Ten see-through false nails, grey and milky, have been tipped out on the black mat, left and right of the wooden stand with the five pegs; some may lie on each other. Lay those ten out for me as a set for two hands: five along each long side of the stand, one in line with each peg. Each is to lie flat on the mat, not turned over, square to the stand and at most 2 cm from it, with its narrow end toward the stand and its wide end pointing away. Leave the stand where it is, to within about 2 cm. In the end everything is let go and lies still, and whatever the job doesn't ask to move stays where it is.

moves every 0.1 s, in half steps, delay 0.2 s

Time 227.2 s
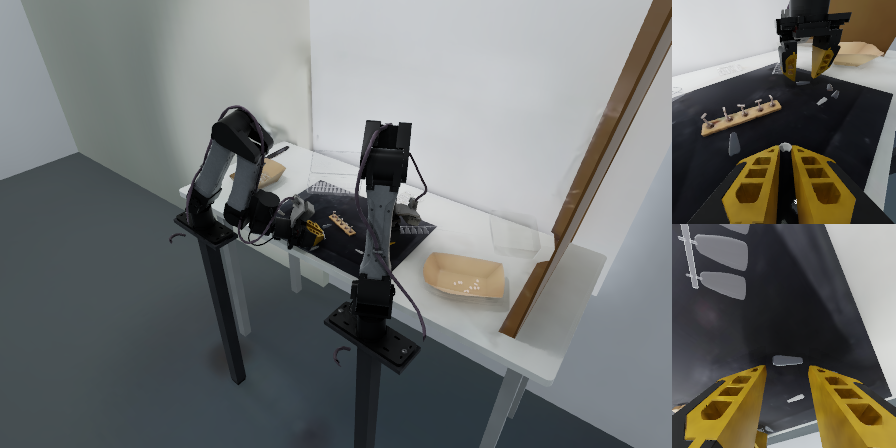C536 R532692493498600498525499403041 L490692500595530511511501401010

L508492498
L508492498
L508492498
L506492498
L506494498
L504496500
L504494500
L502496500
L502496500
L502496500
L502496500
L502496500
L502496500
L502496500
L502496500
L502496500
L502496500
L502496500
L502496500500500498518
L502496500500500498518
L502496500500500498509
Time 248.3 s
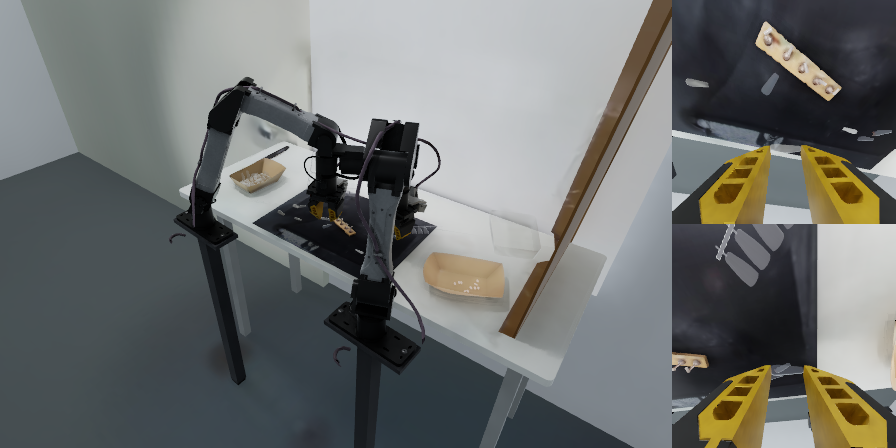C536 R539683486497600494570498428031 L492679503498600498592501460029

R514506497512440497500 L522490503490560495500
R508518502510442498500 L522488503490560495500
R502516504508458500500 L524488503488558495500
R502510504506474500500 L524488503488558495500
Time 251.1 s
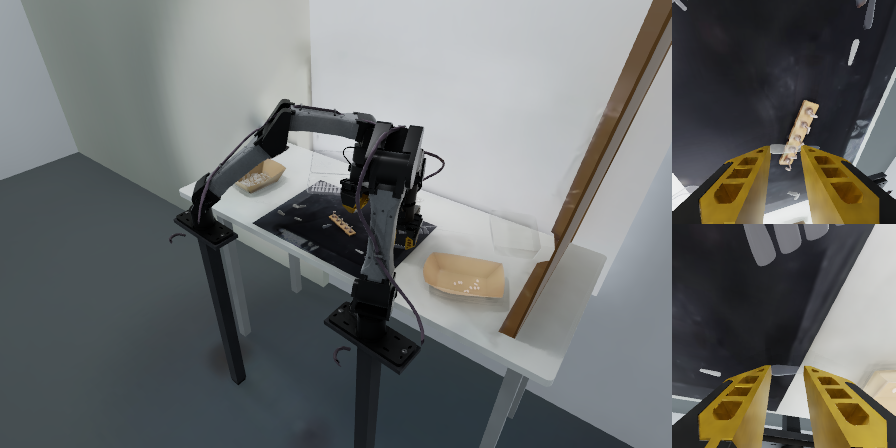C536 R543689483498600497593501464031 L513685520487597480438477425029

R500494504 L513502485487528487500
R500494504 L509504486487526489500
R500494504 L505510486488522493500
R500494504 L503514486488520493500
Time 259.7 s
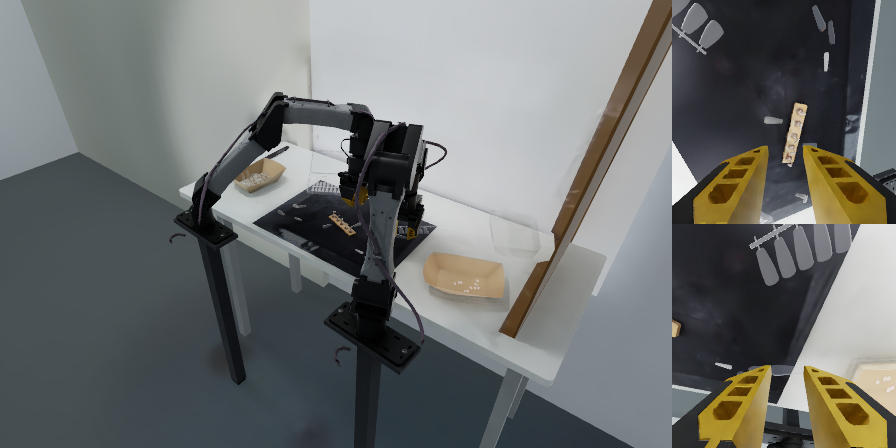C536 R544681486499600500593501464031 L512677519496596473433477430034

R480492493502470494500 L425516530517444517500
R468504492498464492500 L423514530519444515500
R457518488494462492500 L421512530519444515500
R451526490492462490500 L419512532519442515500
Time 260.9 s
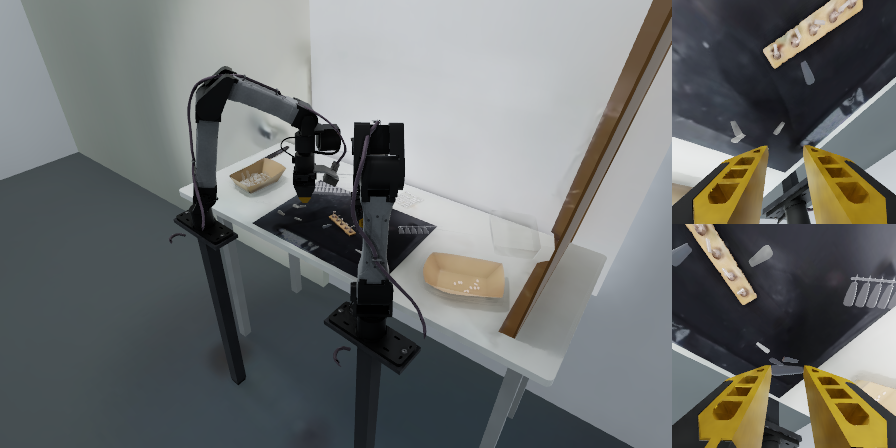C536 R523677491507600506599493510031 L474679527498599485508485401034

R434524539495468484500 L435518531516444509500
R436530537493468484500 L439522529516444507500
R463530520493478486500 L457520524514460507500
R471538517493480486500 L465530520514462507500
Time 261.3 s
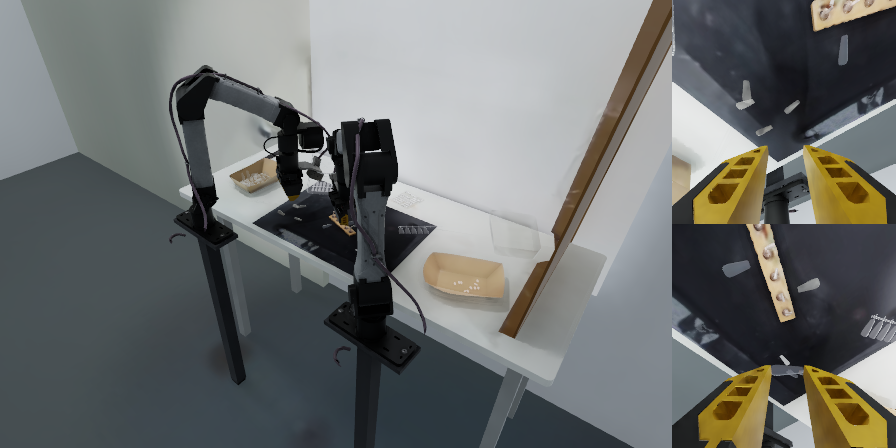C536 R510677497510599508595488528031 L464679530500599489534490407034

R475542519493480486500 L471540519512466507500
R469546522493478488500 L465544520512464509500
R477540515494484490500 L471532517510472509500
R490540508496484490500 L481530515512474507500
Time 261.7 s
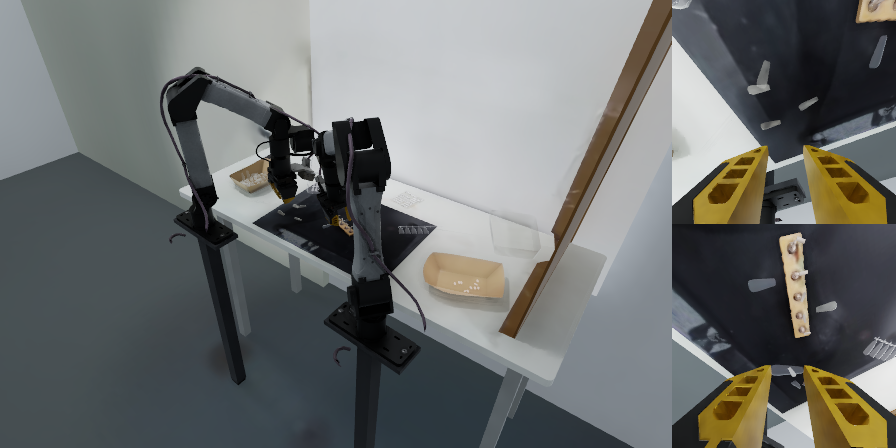C536 R504680501514599509591484538031 L459683532501600492550493414034

R498542506496484490500 L489530515512474505500
R502546498493484488500 L489532513510476507500
R503552490489484489500 L487530511510478507500
R505556484489484489500 L489532511510480507500
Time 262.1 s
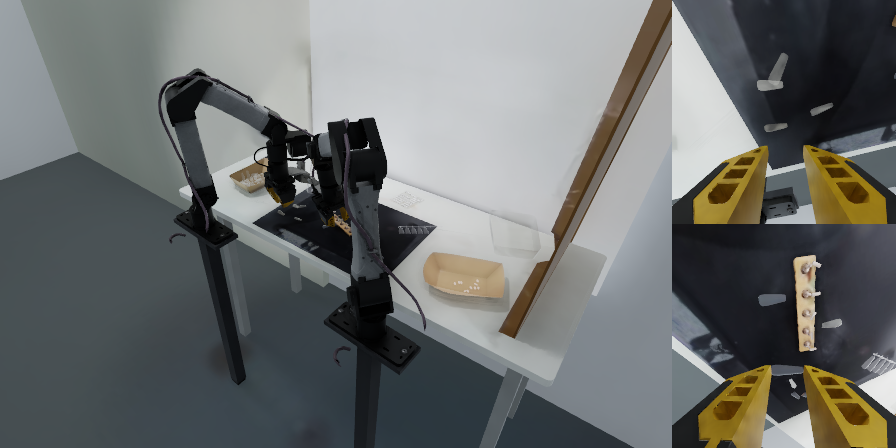C536 R501682504514598512588482544031 L457686532502600495561495421034

R507556480487488489500 L486530509508482510500
R507556478485490489500 L488528509508488510500
R505556480488494491500 L488532509508492510500
R505550480488494491500 L486530507507496512500
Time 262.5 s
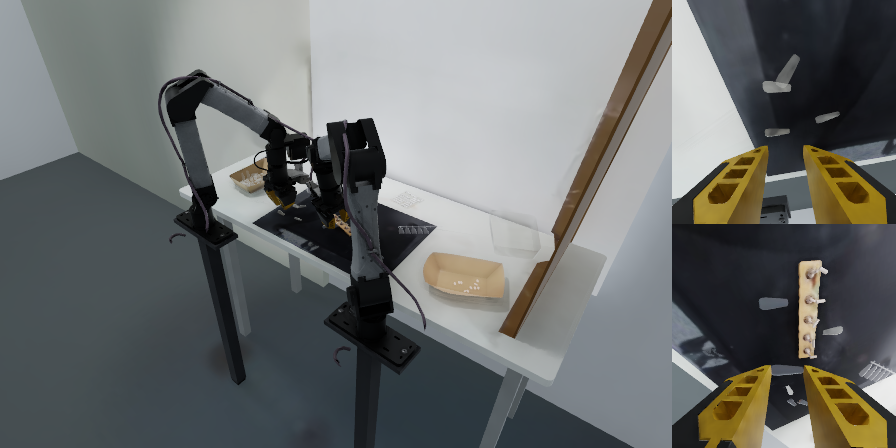C536 R501684505515598513585480549031 L458688533503600496567495426034

R505546478488496493500 L482526507507496512500
R505542480488496493500 L484522507507498512500
R505540480488496493500 L486520507507498512500
R505540480488496493500 L488518507506498510500
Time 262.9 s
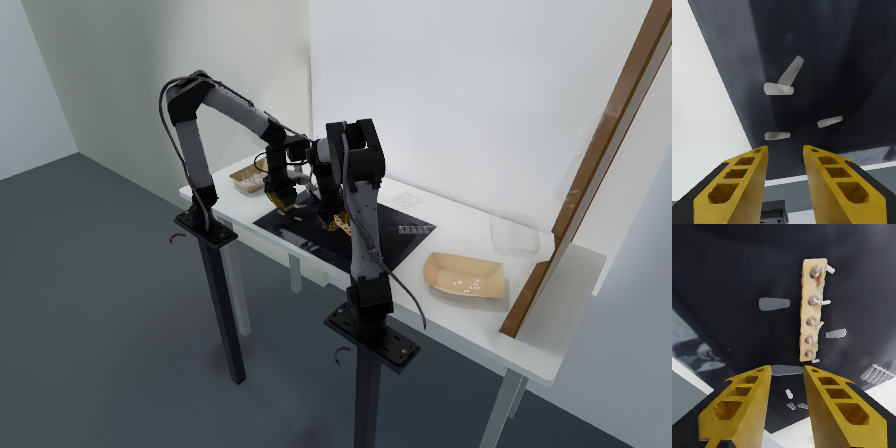C536 R501686505516598513584480550031 L458690533503600497569495428034

R503540480490496493500 L488518509506498510500
R505540480490498493500 L486518507506498510500
R505540480488498493500 L488518507506498510500
R505540480488498493500 L488518507506500510500
R505538480490498493500 L488518507506498510500
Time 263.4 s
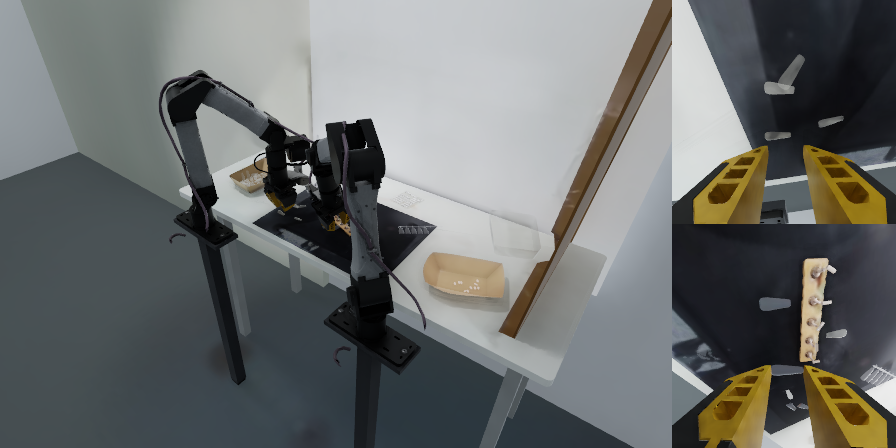C536 R501686505516598513584480550031 L457690533503600497569495428034

R505538480490498493500 L488518507506500510500
R505538480490498493500 L488518507506498510500
R503538480490498493500 L488518507506498510500
R503538480490498493500 L488518507506498510500
R505538480490498493500 L488518507506500510500
R505538480490498493500 L488518507506500510500
R505538480488498493500 L488516507506498510500
R505538482490498493500 L490514506504498508500
R505538482490498495500 L490514506504498508500
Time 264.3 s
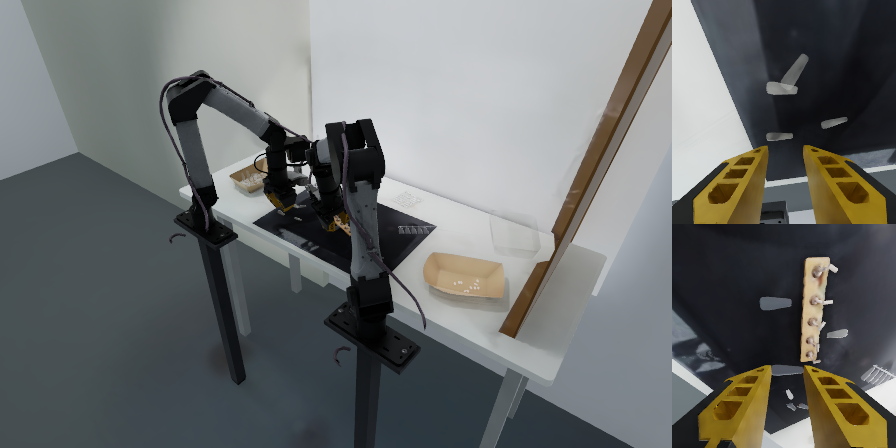C536 R501686505516598513584479550031 L457691533502600497569496428034

R505538482490498493500 L490514504504500508500
R505538482490498493500 L492514504504500508500
R505538480488498495500 L492514504504500508500
R505538482490498495500 L492514504504500508500
R505538482490498495500 L492512504504500506500
R505538480488498495500 L492512504504500506500
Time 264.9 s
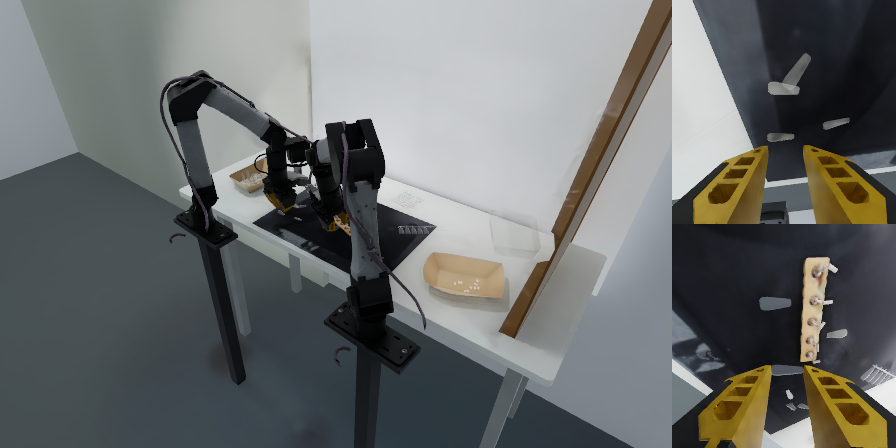C536 R501686505516598513584479550031 L457691533502600498569497428034

R505538480488498493500 L492510502504500506500
R505538480488498495500 L494508502502500506500
R505538480488498495500 L494508502
R505538480488498495500 L494508502
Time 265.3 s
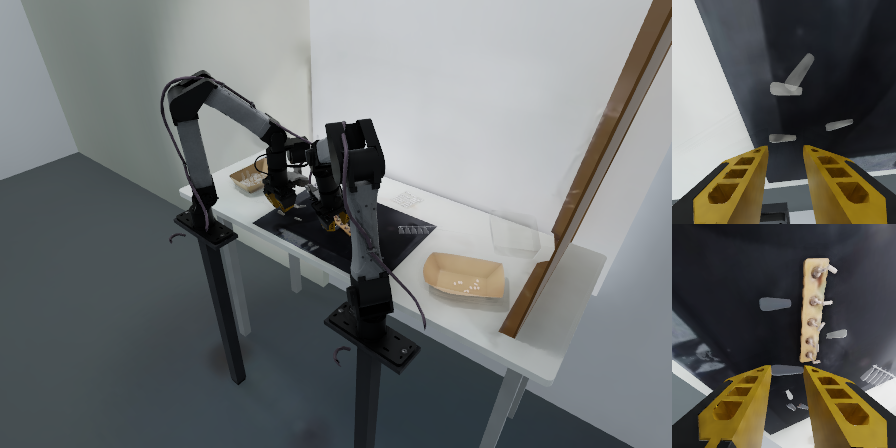C536 R501686505516598513584479550031 L457691534501600498570498428034

R505538480488498495500 L496506502
R505538480488498495500 L496506502
R503532482490498495500 L496506502
R502518490496498496500 L496506502
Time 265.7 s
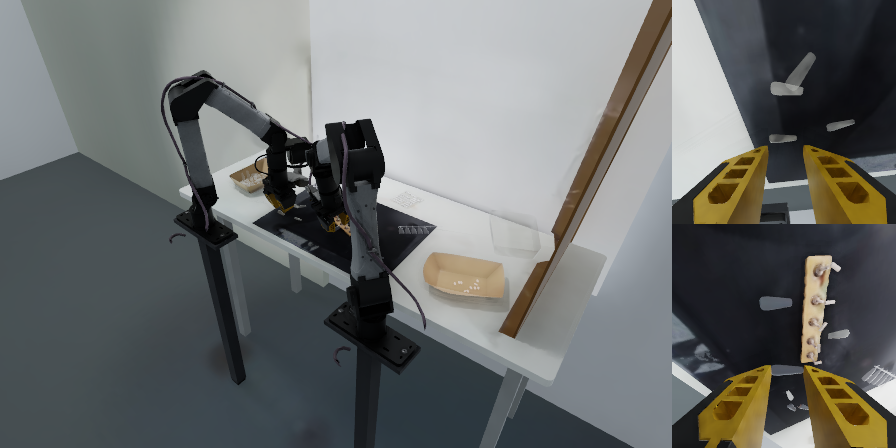C536 R501688504517598511584480551031 L456692534500600498570498428034

R500506496 L496506502
L496504502
hold
hold
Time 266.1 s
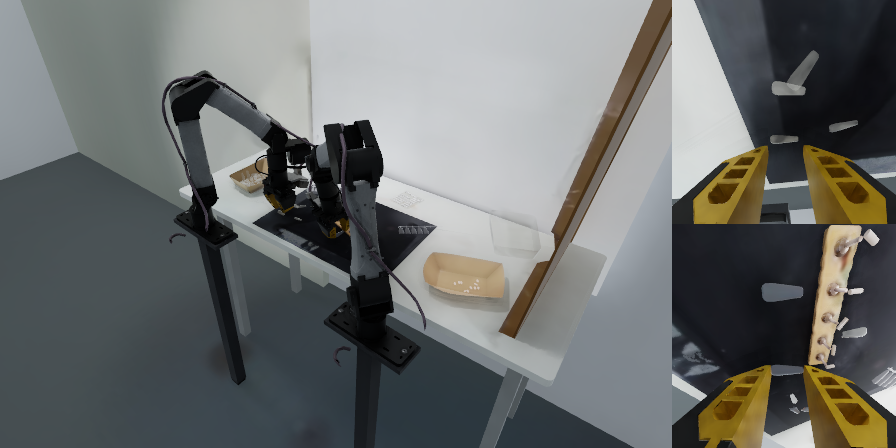C536 R502691502518598508583481552031 L456692534499600499570500428034

hold
hold
hold
hold
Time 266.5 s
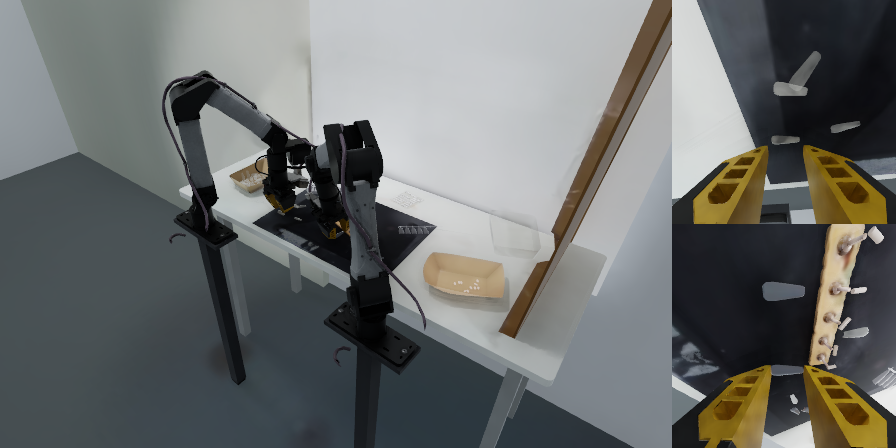C536 R502691502518598508583480552031 L456692534499600499570500428034

hold
R500496502500502500500 L500502500
R500494502500506500500 L502506504
R498494502 L502508504
R498494502 L502510504
R498498504 L500512502
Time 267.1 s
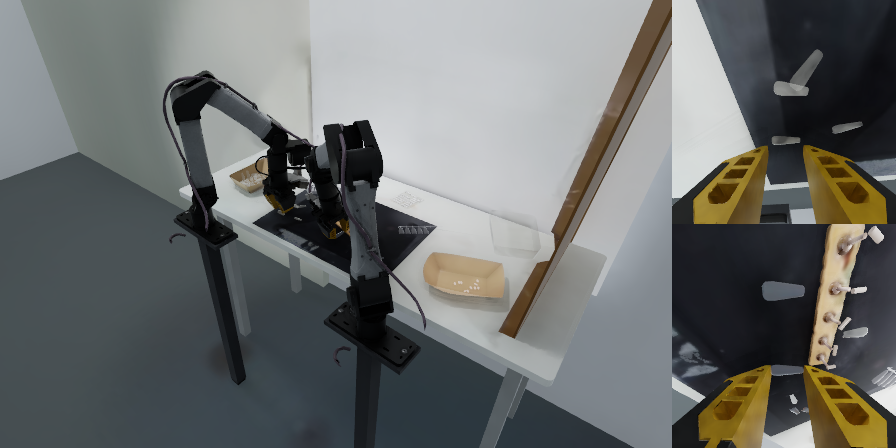C536 R502691502519598508583479552031 L456693534498600499570501428034

R498502504 L496516500
L496512500
R500506502 L494510500500498502500
R500512502 L494510500
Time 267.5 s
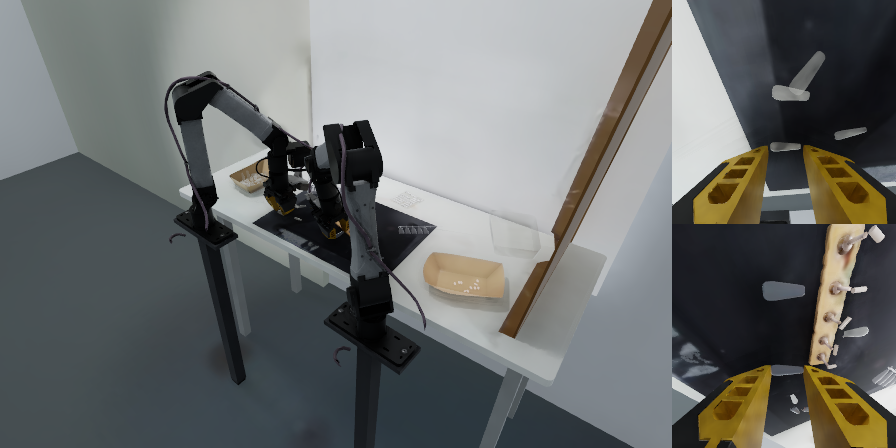C536 R502691502519598508583479552031 L456695534498600499570501428034

R500512502 L496508500
R500514498 L496506500
R502512496 L496506500
R502512496 L496506500
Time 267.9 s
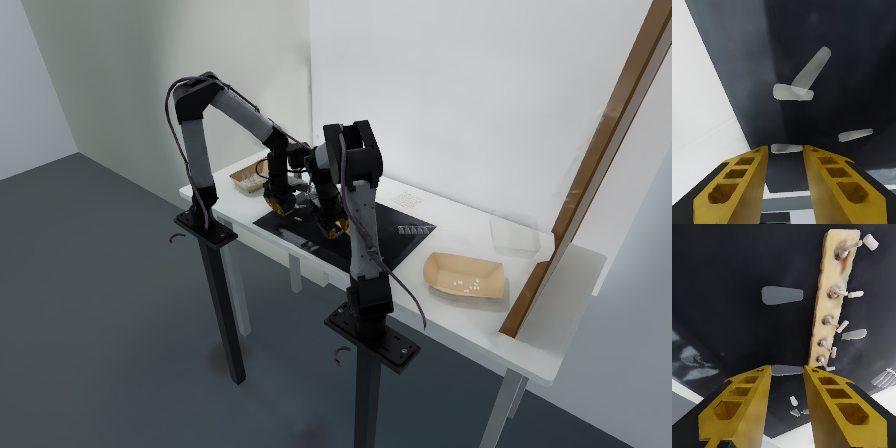C536 R502691503519598509583479552031 L456695534498600499570501428034

R502512496 L496506500
R502512498 L496506500
R502512498 L496506500
R500510498 L496506500
R500510498 L496506500
R500510498 L496506500
R500510498 L496506500
R500510498 L496506500
R502510498 L496506500
R502510498 L496506500
R502508498 L496506500
R500506498 L496506500
R500506498 L496506500
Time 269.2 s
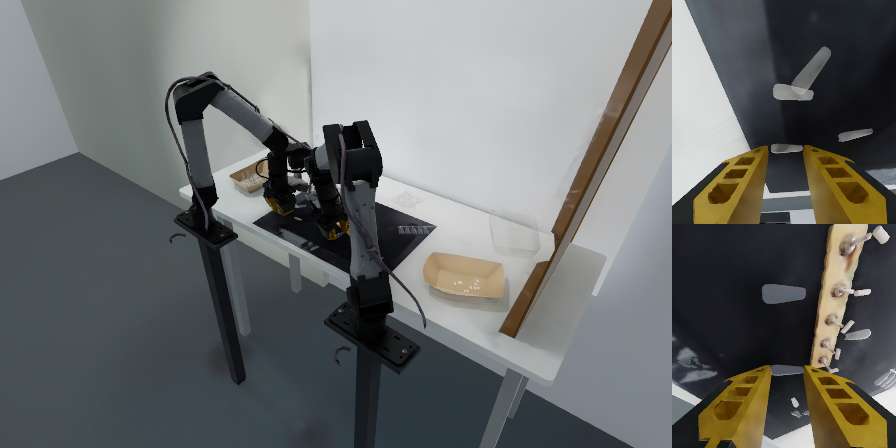C536 R502692502519598509583479551031 L456695534498600499570501428034

R500506498 L496506500
R500506498 L496506500
R502506500 L496506500
R502504500 L496506500
R500502500 L496506500
L496506500
L496506500
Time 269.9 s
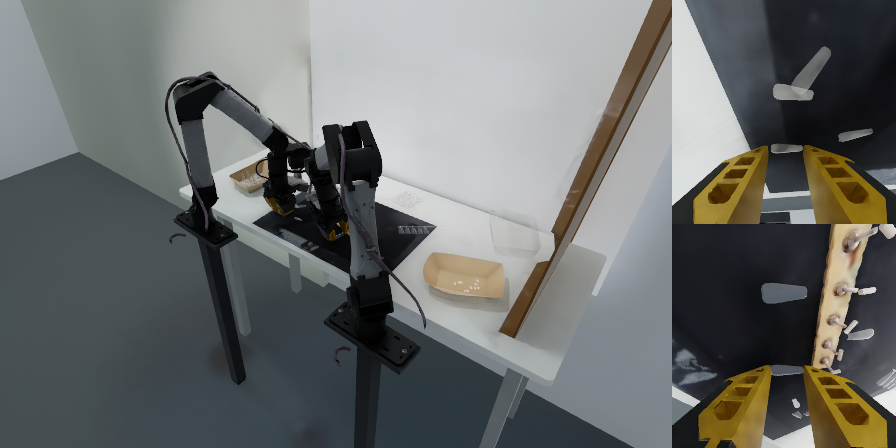C536 R502693502519598508584479551031 L456695534498600499570501428034

R500500500500500500514 L496506500500498502491
R500500500500500500506 L496506500500498502491
L496506502500498502495
L494506502
L494506502
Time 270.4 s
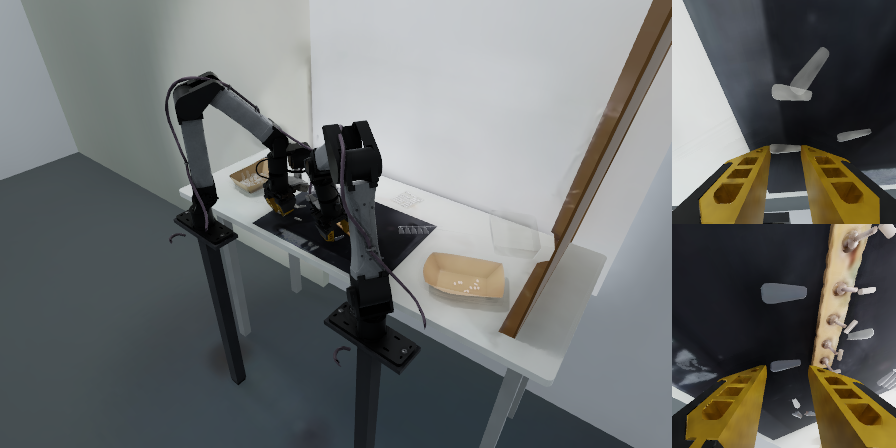C536 R502693502519598508584479550039 L456695534498600499570501428029

L494506502
L494506502500500502507
R498478510504500502500 L504480504502500496500
R497456520510500502500 L514454507503500490500
R497436520510514507500 L516436507502516490500
R495418524513530511500 L524420509501530488500
R507412512515542515500 L538414506498544490500
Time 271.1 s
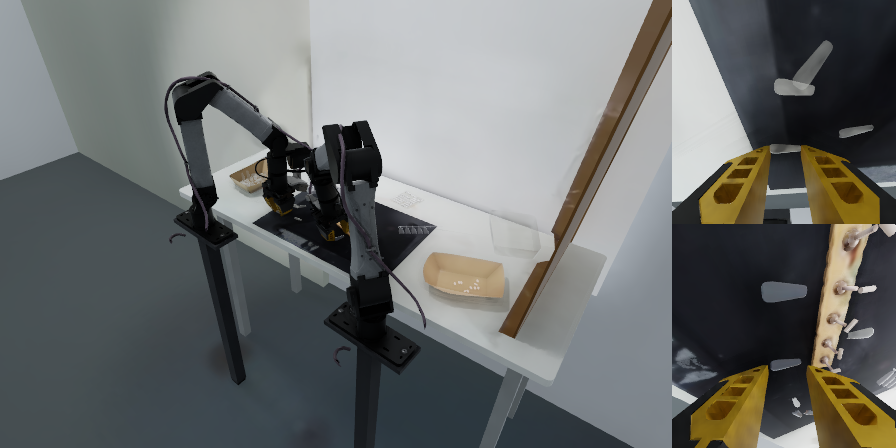C536 R502692502520598507584480550037 L455694534497600499570501428029

R516412497515548519500 L546412500496552492500
R529428477513552521500 L560430495494556490500
R536444468513554521500 L564454489490558493500
R544470452507554520500 L563480483488560497500
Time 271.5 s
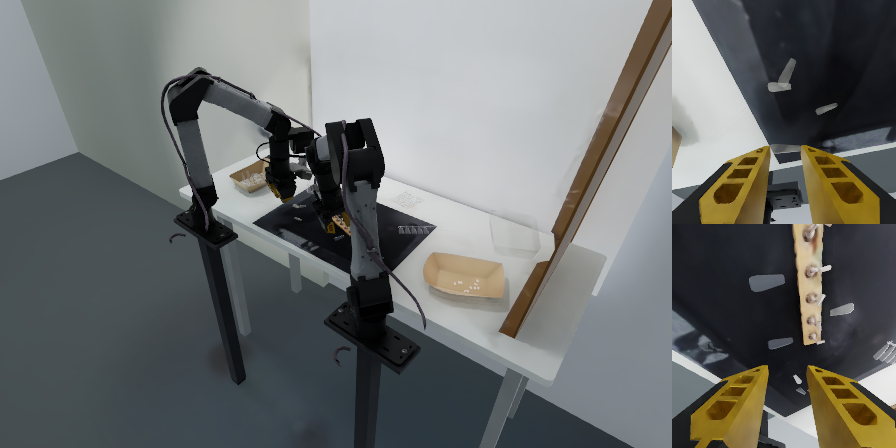C536 R503684500518598504592482535037 L459682535497600499556500417029

R545490438501554520500 L565490479486560497500
R547492438501554520500 L571494476486558495500
R545486444505552520500 L573494476484558495500
R540484454509552518500 L575494474484558495500
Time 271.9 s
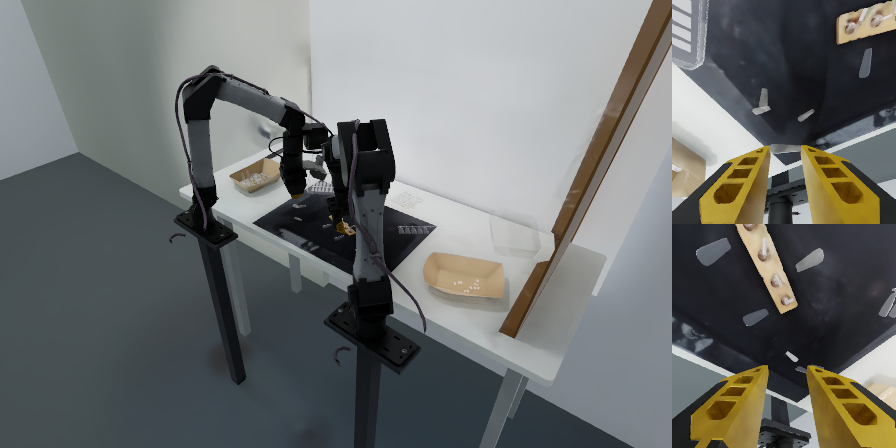C536 R512682491514599500599486509037 L468680534495600496531498405029

R538490458509552518500 L577494474484558493500
R532508462507552516500 L579494472482558493500
R528524467505552516500 L579496472482558493500
R513534479503552516500 L581494474482556491500
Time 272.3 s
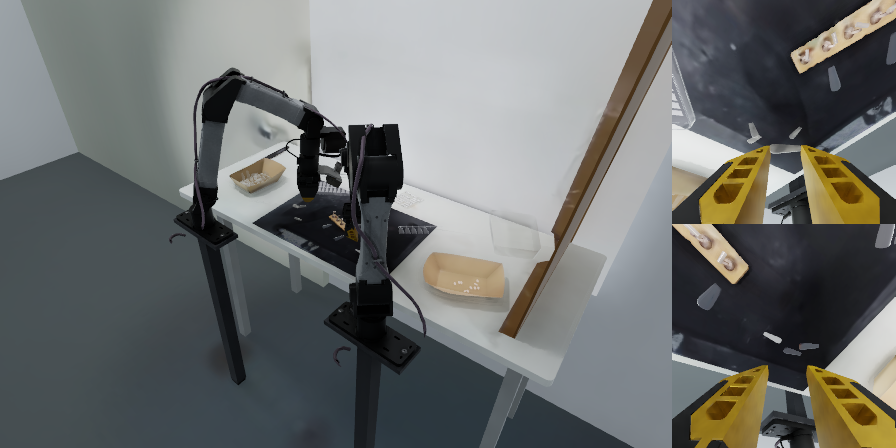C536 R520683482508600498598492482037 L479681532492599493504493400029

R504540492503552516500 L581490472480556491500
R496530500503538514500 L581486474479556489500
R496526496498524510500 L583488472479558487500
R496512496498512508500 L579488472479558487500
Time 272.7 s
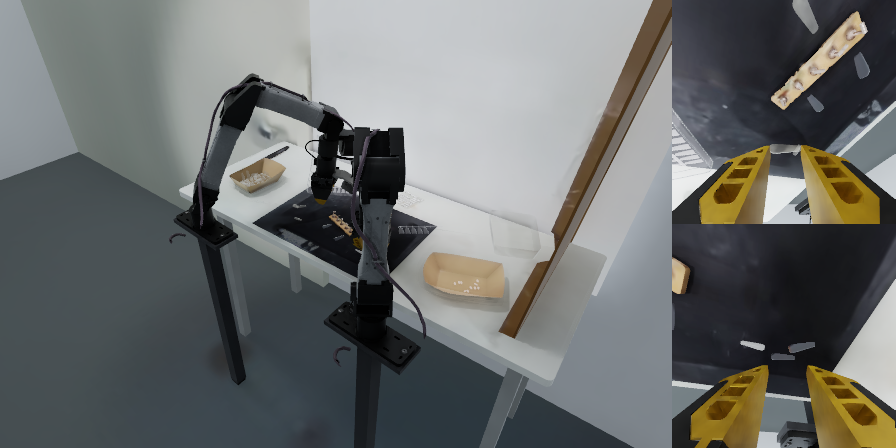C536 R523689479503600498591496459037 L490682530490599489478487403029

R498504498500508506500 L575488472479558487500
R498500500502506506500 L569492473479558487500
R498500500502504506500 L565496475477558487500
R498498500500504506500 L557508475477556487500
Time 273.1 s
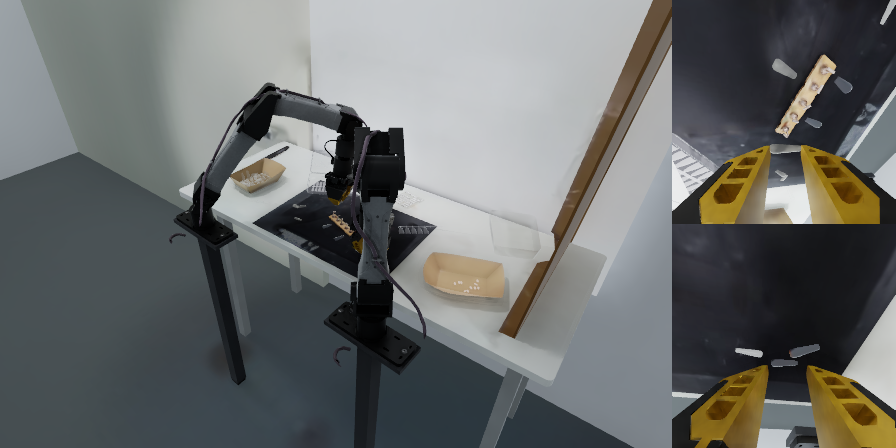C536 R522692478502600497588497453037 L502682528489598485453482414029

R500498500500504506500 L551516475477552487500
R500498500502504506500 L535512478481542489500
R500496500502504506500 L521512479481536489500
R500498500500504506500 L513508481483532489500
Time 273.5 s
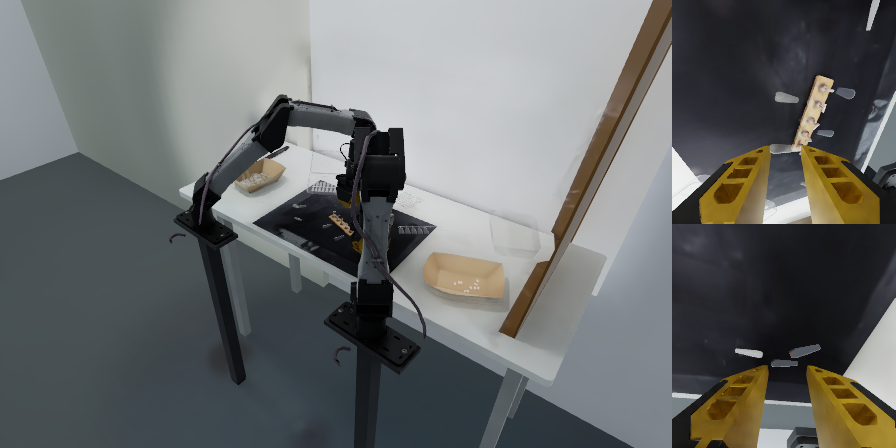C536 R522692478501600497588497453037 L510686527487598482433478429029

L509510484484528491500
R500496502 L507516484486524493500
R500496502 L505520484486522495500
R500496502 L501518484486518497500
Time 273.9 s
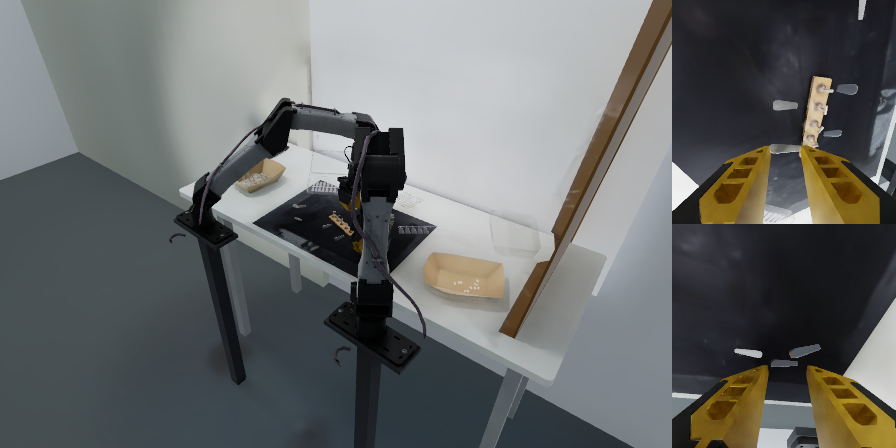C536 R522692478501600497588498453037 L511687526487597480423478441029

R500496502 L501518486486512497500
R500496502 L501518486488508497500
R498496502 L501514486488504499500
R498496502 L501506486488502499500
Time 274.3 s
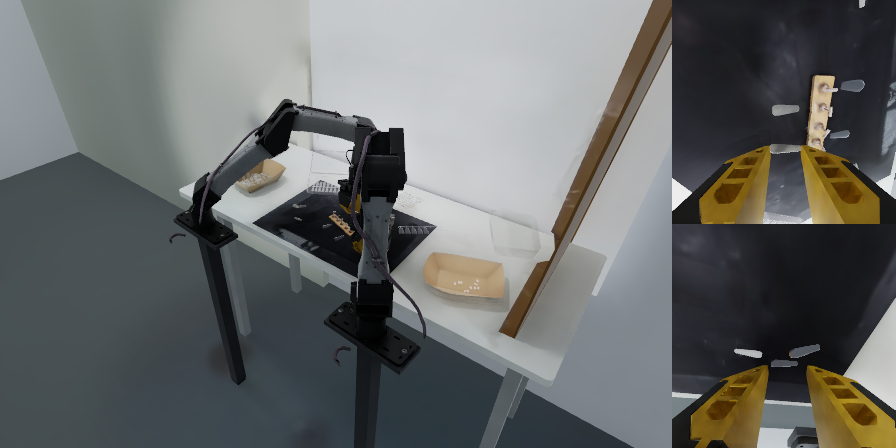C536 R523692478500600497588498452037 L512690526487597480418478447029

R498496504 L503502486490502498500
R500496504 L503502488490502498500
R500496504 L503502488490502498500
R500496504 L503502488490502498500
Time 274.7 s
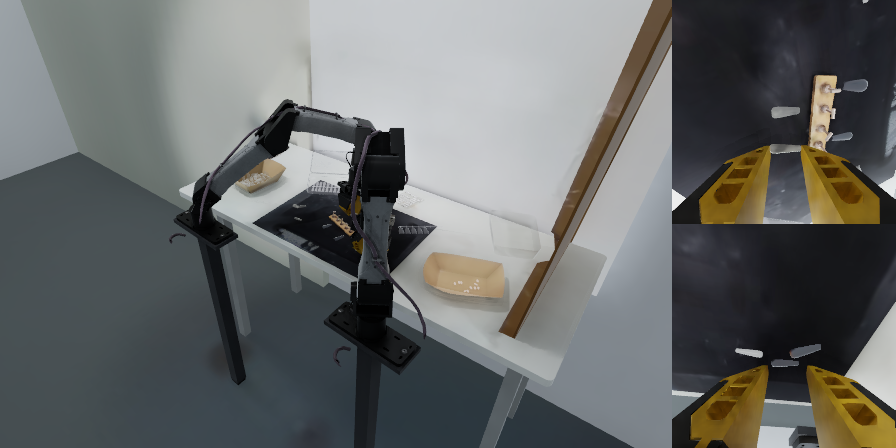C536 R522692478499600497587500452037 L511691526487597479418477447029

R500496504 L503502488490502498500
R500496504 L503500488490502498500
R500496504 L503500490492502498500
R500496504 L504498494494502496500
R500496504 L504496496
R502496504 L504496496
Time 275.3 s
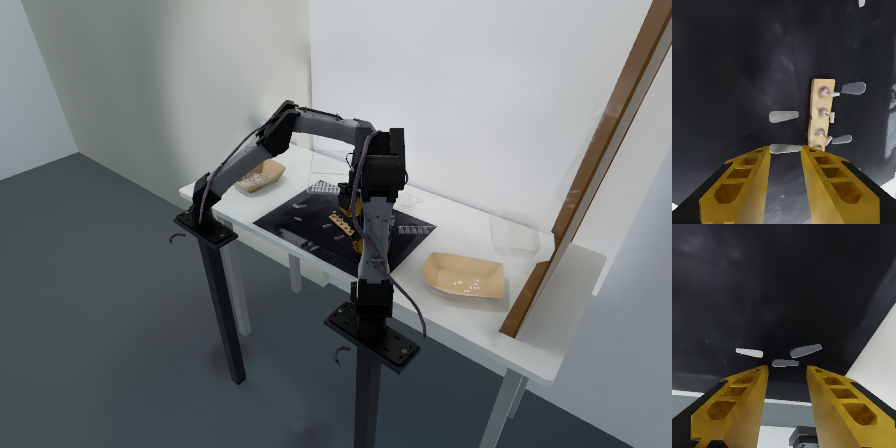C536 R522692478499600497587500451037 L511692525486596477418476448029

R502496504 L502496496
R500496504 L502496496
R500496504 L502496498
R500496504 L502496498
R500496504 L502496498
R500496504 L502496496
R500496504 L502496496
R500496504 L502496498
R500498504 L502496498
L502496498
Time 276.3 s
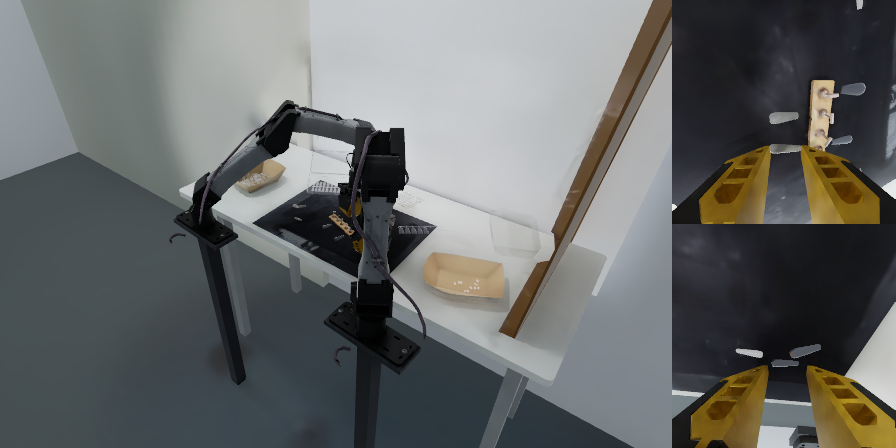C536 R522692478499600497587500451037 L512692525487596476417476449029

L502496496
L502496496
L502496498
L500496498
R496502498502498500500 L500494496
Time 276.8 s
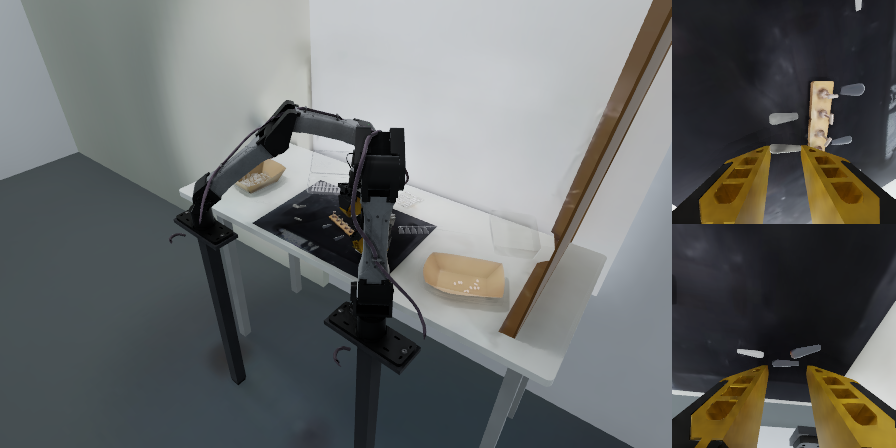C536 R522692479499600498587500451037 L512692524487596476417476449029

R494504496502496500500 L498492492
R494508492 L500494494
R496512492 L502496494
R495518488 L504498494
R495522484496498500500 L502500494
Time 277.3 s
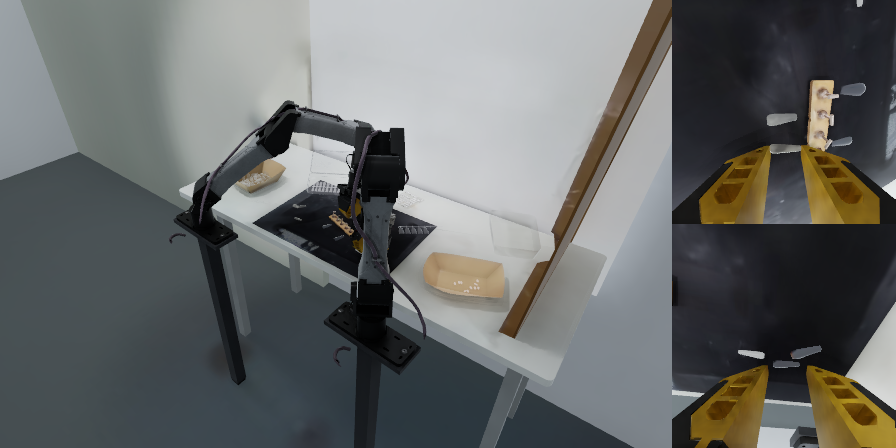C536 R522692479499600498587500451037 L511693524486596476418475449029

R495522480494496500500 L502498494
R495522480494496500500 L502494494
R495526476492498500500 L502494494
R495524476492498500500 L502492494
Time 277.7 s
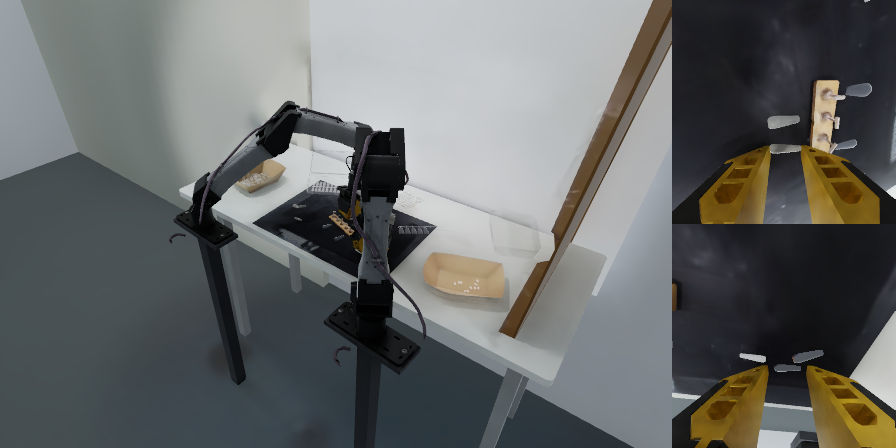C536 R522692480499600500587501451037 L511694524486596476417475449029

R495522478492498500500 L502492494
R495518480492496500500 L502492494
R495518482494496500500 L502492494
R495518482494496500500 L502492494
